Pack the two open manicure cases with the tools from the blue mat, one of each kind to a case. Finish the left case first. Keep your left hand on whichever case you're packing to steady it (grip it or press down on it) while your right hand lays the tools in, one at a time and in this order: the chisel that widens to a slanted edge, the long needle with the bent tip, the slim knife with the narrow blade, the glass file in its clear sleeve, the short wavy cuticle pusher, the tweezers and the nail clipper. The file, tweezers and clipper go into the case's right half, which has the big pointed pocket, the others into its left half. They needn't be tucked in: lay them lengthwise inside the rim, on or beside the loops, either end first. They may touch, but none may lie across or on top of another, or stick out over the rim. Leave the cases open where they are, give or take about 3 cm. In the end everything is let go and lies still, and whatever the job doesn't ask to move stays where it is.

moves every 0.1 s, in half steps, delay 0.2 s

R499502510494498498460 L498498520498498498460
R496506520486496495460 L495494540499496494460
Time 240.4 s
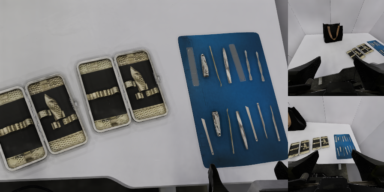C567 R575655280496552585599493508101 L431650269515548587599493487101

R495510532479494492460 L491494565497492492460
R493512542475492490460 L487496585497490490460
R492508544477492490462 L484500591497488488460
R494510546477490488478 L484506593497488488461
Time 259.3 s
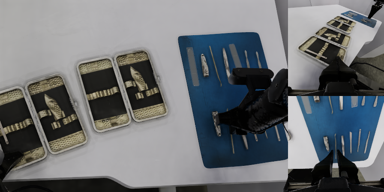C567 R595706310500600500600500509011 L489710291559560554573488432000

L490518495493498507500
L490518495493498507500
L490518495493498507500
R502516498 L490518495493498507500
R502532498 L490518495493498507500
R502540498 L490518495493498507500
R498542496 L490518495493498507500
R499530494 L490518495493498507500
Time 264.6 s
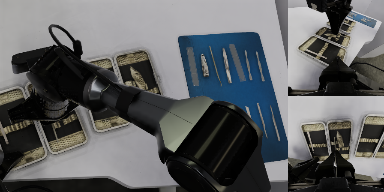C567 R499703308499600501593501538002 L489710291560560554573488432000

R457498488 L490518495493498507500
R463500489498498498498 L490518495493498507500
R463500487 L490518495493498507500
R469498487 L490518495493498507500
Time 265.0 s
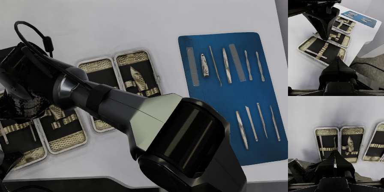C567 R490704308499600501592500540002 L489710291560560554573488432000

R475498490498498500498 L490518495493498507500
R481496490 L490518495493498507500
R485498491 L490518495493498507500
R485500489 L490518495493498507500
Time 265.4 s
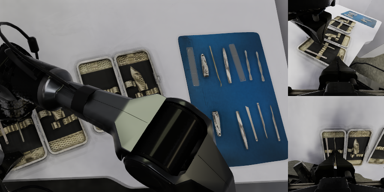C567 R485706308499600501591500541002 L489710291560560554573488432000

R485502489 L490518495493498507500
R485502489 L490518495493498507500
R489500489 L490518495493498507500
R493496489 L490518495493498507500
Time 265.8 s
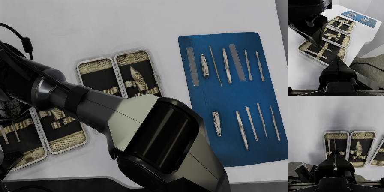C567 R483707308499600501591500542002 L489710291560560554573488432000

R495492490 L490518495493498507500
R497492490 L490518495493498507500
R497492490 L490518495493498507500
R497492488 L490518495493498507500
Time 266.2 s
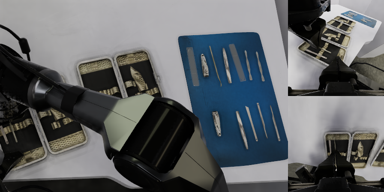C567 R482708308499600501591500542002 L489710291560560554573488432000

R499492490 L490518495493498507500
R499494494 L490518495493498507500
R498494498 L490518495493498507500
R498494500 L490518495493498507500
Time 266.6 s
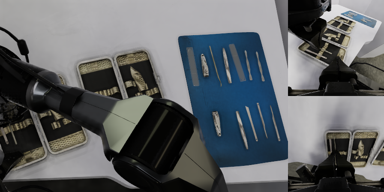C567 R482707307500600500591500542002 L489710291560560554573488432000

R498496502 L490518495493498507500
L490518495493498507500
L490518495493498507500
L490518495493498507500
L490518495493498507500
L490518495493498507500
L490518495493498507500
R500508500 L490518495493498507500
R498518500 L490518495493498507500
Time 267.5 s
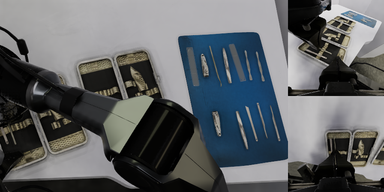C567 R481707307500600500591500542002 L489710291560560554573488432000

R498520500 L490518495493498507500
R500522500 L490518495493498507500
R500522498 L490518495493498507500
R502520498 L490518495493498507500
R502518498 L490518495493498507500
R504516496 L490518495493498507500
R504518496498500500514 L490518495493498507500
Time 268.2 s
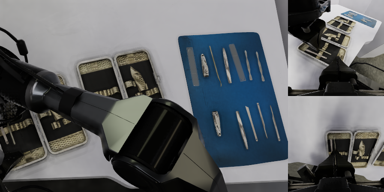C567 R481708307499600500591501542002 L489710291560560554573488432000

R504518496498500500508 L490518495493498507500
R502514498 L490518495493498507500
R502510500 L490518495493498507500
R502496500 L490518495493498507500
